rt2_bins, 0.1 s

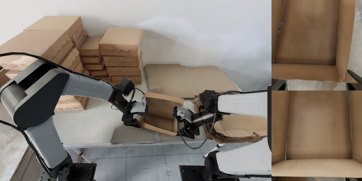R 199 -197 24, 10 58 -81, 97 -23 -5, 70. L 233 -10 32, -12 -59 -80, -99 15 3, 70. Camera -82 -12 572, 69 4 -72, 3 -100 -3

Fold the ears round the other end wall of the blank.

0 128 121 128 128 128 120 88 133 119 128 128 128 121 89
